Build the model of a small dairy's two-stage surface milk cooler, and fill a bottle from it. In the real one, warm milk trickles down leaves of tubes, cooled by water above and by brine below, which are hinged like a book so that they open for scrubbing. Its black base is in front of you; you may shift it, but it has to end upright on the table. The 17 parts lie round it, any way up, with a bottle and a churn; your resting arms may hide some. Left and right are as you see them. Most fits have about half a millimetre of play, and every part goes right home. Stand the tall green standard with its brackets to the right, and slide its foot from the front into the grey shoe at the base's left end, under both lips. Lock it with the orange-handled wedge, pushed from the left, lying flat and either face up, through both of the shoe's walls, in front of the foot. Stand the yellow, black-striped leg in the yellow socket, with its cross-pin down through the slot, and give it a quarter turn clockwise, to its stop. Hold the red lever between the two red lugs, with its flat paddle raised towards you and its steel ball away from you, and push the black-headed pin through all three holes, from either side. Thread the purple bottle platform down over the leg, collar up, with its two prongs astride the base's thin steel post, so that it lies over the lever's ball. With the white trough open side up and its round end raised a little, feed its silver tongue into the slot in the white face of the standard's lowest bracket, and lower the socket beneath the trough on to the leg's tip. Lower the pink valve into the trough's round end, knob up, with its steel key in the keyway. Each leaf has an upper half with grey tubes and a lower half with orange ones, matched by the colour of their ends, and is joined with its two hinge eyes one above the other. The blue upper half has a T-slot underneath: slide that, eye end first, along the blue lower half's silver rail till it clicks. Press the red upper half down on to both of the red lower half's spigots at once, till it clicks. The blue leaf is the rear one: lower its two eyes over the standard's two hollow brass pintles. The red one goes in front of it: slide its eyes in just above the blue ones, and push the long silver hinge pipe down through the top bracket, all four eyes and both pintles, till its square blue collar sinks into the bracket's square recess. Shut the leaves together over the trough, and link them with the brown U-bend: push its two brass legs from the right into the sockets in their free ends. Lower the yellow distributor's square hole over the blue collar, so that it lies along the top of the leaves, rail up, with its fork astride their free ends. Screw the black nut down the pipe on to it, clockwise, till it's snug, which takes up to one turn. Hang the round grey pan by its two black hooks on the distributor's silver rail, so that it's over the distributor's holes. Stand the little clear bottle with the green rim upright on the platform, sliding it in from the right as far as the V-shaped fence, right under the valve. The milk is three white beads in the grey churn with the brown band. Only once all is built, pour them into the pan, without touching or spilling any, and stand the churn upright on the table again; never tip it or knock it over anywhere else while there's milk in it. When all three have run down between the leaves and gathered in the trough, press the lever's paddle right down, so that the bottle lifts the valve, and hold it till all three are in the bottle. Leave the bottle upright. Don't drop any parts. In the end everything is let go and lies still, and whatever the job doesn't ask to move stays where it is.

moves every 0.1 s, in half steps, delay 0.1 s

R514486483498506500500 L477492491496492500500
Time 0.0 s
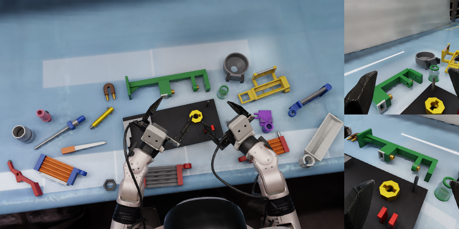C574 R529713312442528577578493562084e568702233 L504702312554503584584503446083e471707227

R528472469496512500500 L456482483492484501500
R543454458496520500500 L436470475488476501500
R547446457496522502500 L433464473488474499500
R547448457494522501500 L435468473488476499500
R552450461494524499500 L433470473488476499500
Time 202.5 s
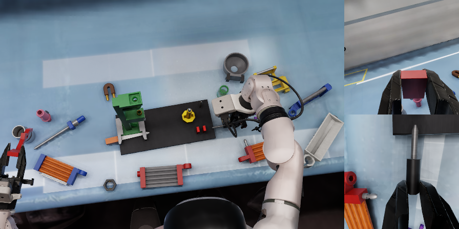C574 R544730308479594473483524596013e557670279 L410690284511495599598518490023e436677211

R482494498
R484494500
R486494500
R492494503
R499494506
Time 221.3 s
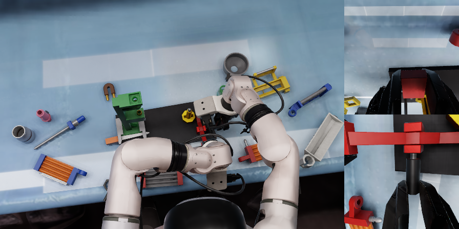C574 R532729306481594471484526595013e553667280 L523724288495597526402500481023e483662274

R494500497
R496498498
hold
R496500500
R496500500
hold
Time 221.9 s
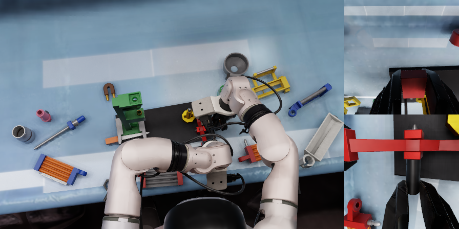C574 R531729306480594471483526595013e553667280 L523724288495597526402500481023e483662274

hold
hold
L500500500498500500516
L500500500498500500516
L500500500500500500513
hold
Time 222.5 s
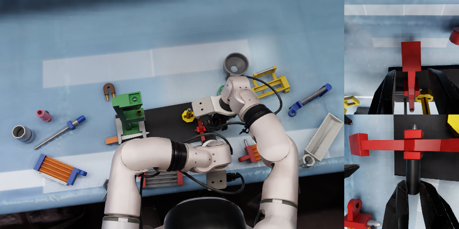C574 R531729306480594471483526595013e553667280 L523724289495596526402499481037e482662274

hold
hold
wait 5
R500498500500500500516
R500498500500500500516
R502500500500500498512
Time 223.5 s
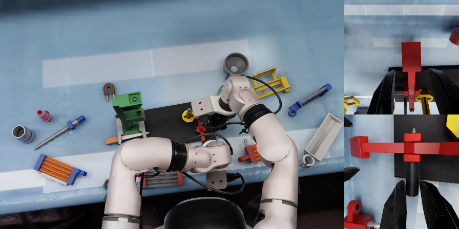C574 R529729305478593471481526595021e553667280 L523724289495596526402500481038e482662274

R524504505501506492500
R522504502501506492500
R514504500499502494500
R510504499
R504502500
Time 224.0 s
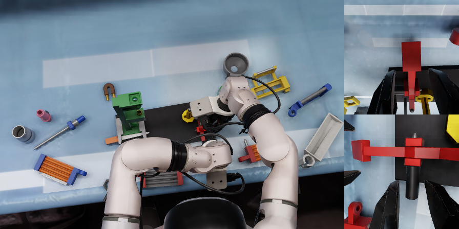C574 R530729305479593471482526595028e553667280 L523724289495596526402500481038e483662274

hold
hold
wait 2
R503482506 L500480496
R509462513 L503460490
R510450517 L503448488
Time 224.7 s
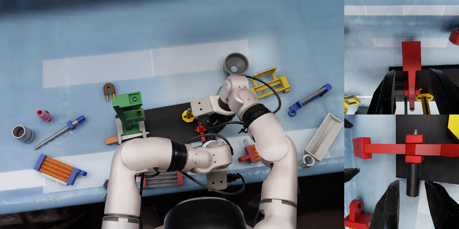C574 R531727306480593470482527595028e552667280 L523722288495596526402500482038e482661274

R510450519 L502450486
R505468513 L501468490
R501482508 L500484496
R498492504 L498494500
R498492504 L498496502
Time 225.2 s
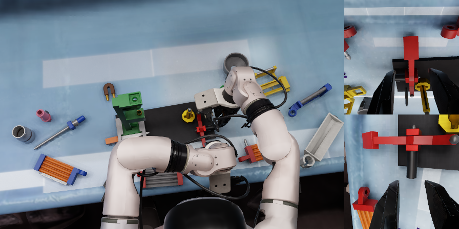C574 R533721308480593469482527595028e553664280 L524715286495596526402500482038e482657274

R498494504 L498496502
R496494504 L498496504
R498496504 L500496502
R498498504
hold
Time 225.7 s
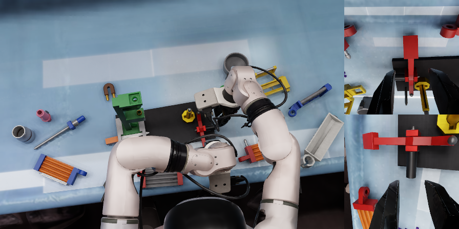C574 R532720308480593470482527595028e553663280 L524715286495596526402500481038e482657274

hold
hold
hold
R514498498504484500500 L498512482487498495500
R529498495508470501500 L496522463471496491500
R539498494512458501500 L498526447459494485500
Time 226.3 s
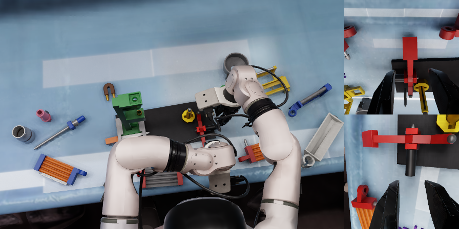C574 R534720308481594471478525594028e554663280 L523716285496597522402500479038e481658274

R539500494512454499500 L500522442458494483500
R539502494512452499508 L505516440458492481500
R539502494510454501508 L507514438458494479500
R541502494510454501513 L509508439460492480500
R543502493510454501510 L509502441460492480500
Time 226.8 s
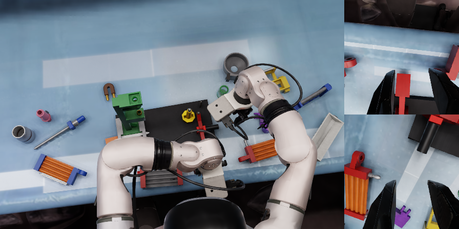C574 R542719308489596475448515584037e561660279 L523720274508599491404505471038e474664273

R545502493512454501514 L510496445460490478500
R541504490510454501510e519484492 L512494447460490476500
R541504490510454501513e515484494 L513490453462488476500
R541504490508456501509 L513486455462486476500
R543504491510456501513 L510482463462484478506
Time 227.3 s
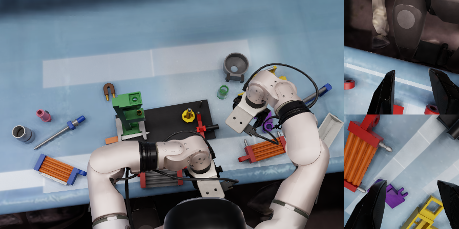C574 R551718308495598483422507562058e565658277 L524720264525590465409510459038e467671271

R545500493510456501510 L509480469464482478506
R545500493510456501514 L508478479466478478506
R543500493510456501510 L505480487466474478500
R545500493510456499511 L502480496468472480500
R543500495512456499507 L498482504470470481500
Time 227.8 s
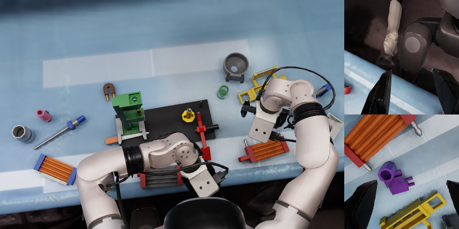C574 R560718308498600491406501534079e569656275 L524717260545574450420510441047e460676267

R543506495510456499500 L493484511472468483506
R545508495510454499500 L490486517471466485506
R535524494506464499500 L483490524473466487506
R531540491504476496500 L479492528475464487500
R515534494502490498500 L472496533477462489505
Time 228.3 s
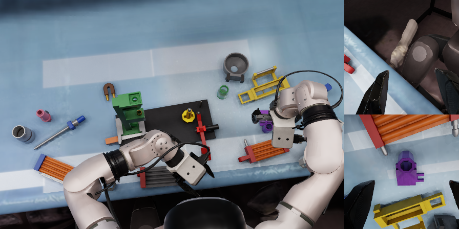C574 R568719307498600499400498504083e572654273 L521716264565559452439502421054e453679261

R508516499 L468498535479460492500
R504506500 L460502538481460494505
R504506496 L453504539480460496500
R506506497 L449504539483460494505
R504506496 L448504539483458494500
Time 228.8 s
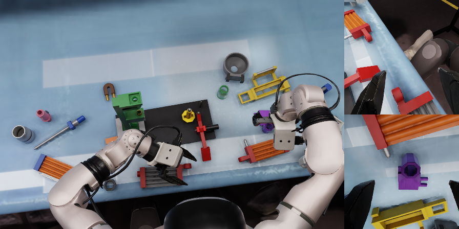C574 R569722307499600501400499500083e573656273 L511717273580551467467491406062e445680254

R504504496 L444502538485458492506
R502502498 L442502538485458490505
L438498535487456489506
L434496535489456489500
L432492535493456487505
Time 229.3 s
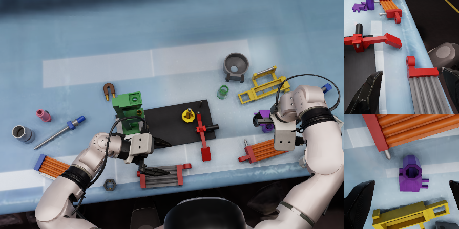C574 R569722307499600500400499501083e573656273 L497718281589545490499480402071e440679247

L430490535495456487500
L426486532498456486506
L424482532500456486505
L451486521501470488500e493504471
L448484516505472489500e493504471
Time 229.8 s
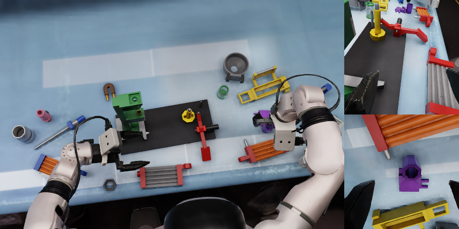C574 R569722307499600500400498501083e573656273 L482717288591537518528476407079e436677239

L438482519507468489500
L446484516505474492500
L442480514507472493500
L432478511509468493500
Re496492504 L439482509507472493500
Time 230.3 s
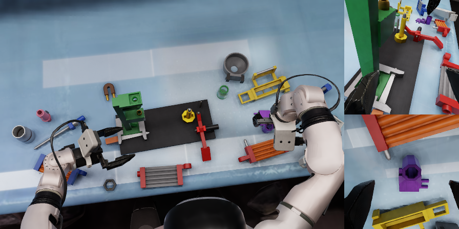C574 R569722307498600500400498501083e573656273 L470714291587531538545478414079e434677234

Re494492503 L436478511511472493500
L429476506511470495500
L431480503510472497500
L437476501510474497500
L444480500510478499500
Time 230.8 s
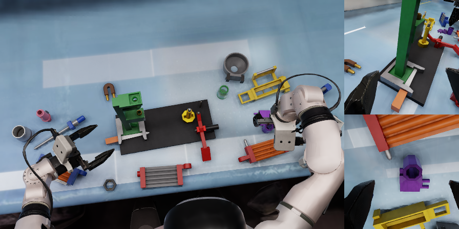C574 R569722307499600500400499501083e572655273 L456709293578524557562482423079e433675229

L446482496508480501500
L454486497506482501500
L464490496504486500500e500502484
L470492497502488500500e500502486
L474494495502492502500
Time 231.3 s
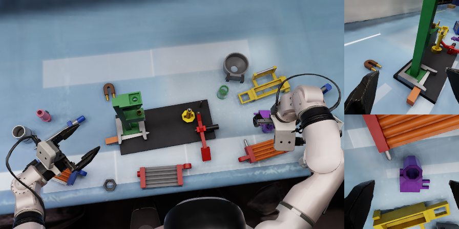C574 R569723307499600500400499501083e572655273 L448705293571519568571485431079e433674226

L479498494500494502500
L477498493500494504500
L477498493502492502500
L477498493502492502500
L483498494500494502500
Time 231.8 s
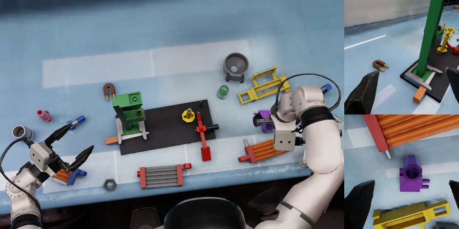C574 R569722307499600500400499501083e572655273 L444704293567518572574487434079e433674225

L491502493
L493504493
L492504495
L494502495
L494502495
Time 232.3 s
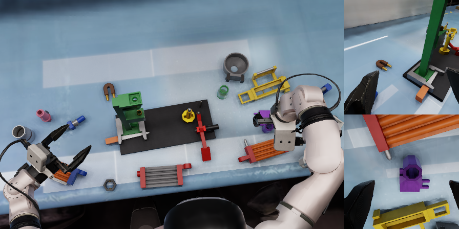C574 R569722307499600500400499501083e572655273 L442704293566518573575488435079e433674224

L496504496
hold
hold
hold
hold
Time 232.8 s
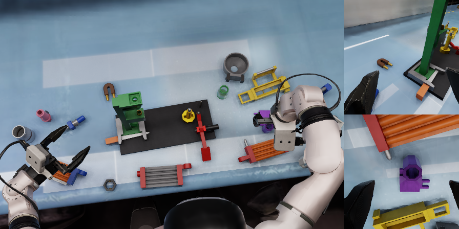C574 R569722307499600500400499501083e572655273 L442704292565519573576488436079e432674224

R500516498500500500460
R500528498500500500460
R500532498498500500472
R504526498498500498491
R508522499
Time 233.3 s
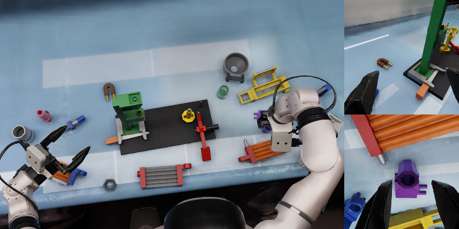C574 R568726307497600499400497500043e571657274 L442704292566519573575488436079e432674224

R508520497
R508514499
R508514499
R508516497
R508520497
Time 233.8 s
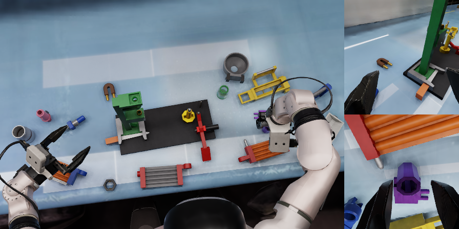C574 R568730307498600500400498501042e570659274 L442704292566519573575488436079e432674224

R508514499
R510508499
R510502497
R509504495
R509504495
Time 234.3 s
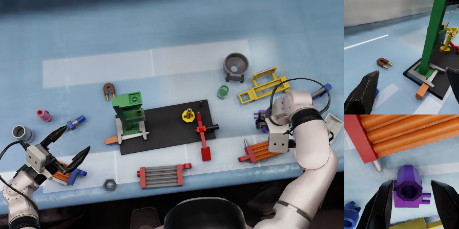C574 R568731307498600500400498501042e570660275 L442704292566519573575488436079e432674224

R508502497
R506500497
R506500499
hold
hold
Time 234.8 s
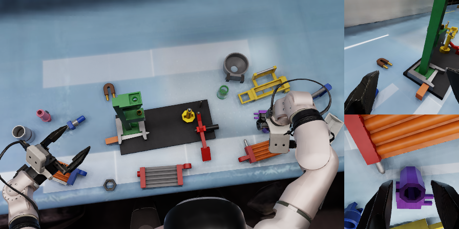C574 R568732307498600500400498501042e570660274 L442704292566519573575488436079e432674224

hold
R500502498500498500460
R500502500500498500460
R498500500500500502473
R500500500500500502477
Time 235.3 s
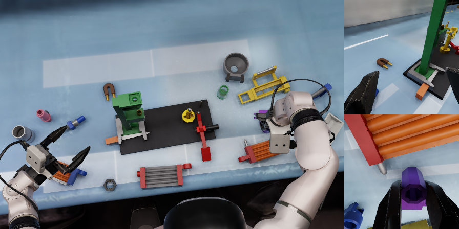C574 R569732307499600499400499501024e570660274 L442704292566519573575488436079e432674224

R498500500500500500477
R500500500500500500477
hold
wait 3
R498476500 L526504497495496489500
R498452500 L553508492490492479500
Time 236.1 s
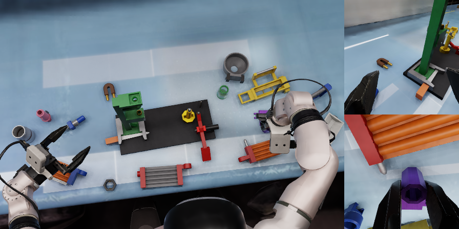C574 R569731307499600499400499501024e570660274 L442704292565519573576487436079e432674224

R477438504500512502490 L578506490487492470500
R461440506500520504490 L585502493487492468500
R457454505499522506490 L571500496491494473500
R455464507501524506490 L571502498491494475500
R451472509502528504490 L577506498489494475500
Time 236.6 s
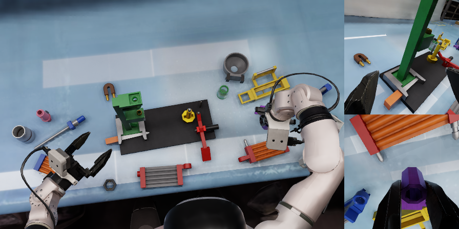C574 R565721307500600498401500511024e572655273 L456706290563514576575467443079e432672219

R449474508502530504490 L585508495487496472500
R451476509502530504490 L589510500486500476500
R453478509502530504490 L590510504488502481500e517546496
R455480509502532504490 L594510508490504481500e520552500
R465486508502522504490 L566504505495504489500
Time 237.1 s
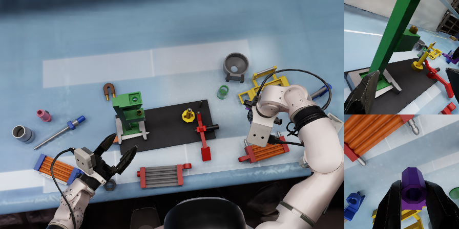C574 R556717308500600499405500531024e571653273 L473708291562510578570448451079e434678219

R463484508502522504490 L563502509495508491500
R459482510502524502490 L575506510493508491500
R451480511502528504490 L591506516493510487500
R463484508502520504490 L566506505495508493500
R457480509504526504490 L566508507495510493500
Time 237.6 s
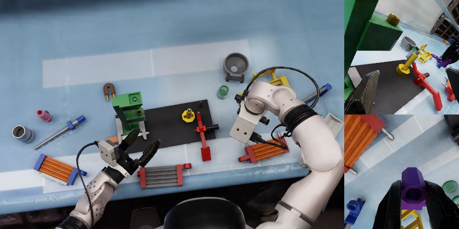C574 R550715309500600498412501548024e570652274 L487709295565508576564440452079e438686222

R444476512504532504490 L573506510495510493500
R449478510504528504490 L567502511497510492500
R447476510502532504490 L554508506494508495500e529530515
R440472512502538504490 L552506506496508496500
R428470512503544506490 L540500506500506498500
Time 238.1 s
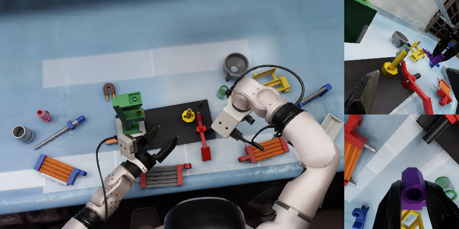C574 R541712310500600499424501565024e565651276 L499711297569508572558434452079e443692227

R430470512504546504490 L520496502
R430468512502546504490 L514496498
R430468514502548504490 L514494498
R434468517504550504490 L514494498
R438470515504548504490 L514492498
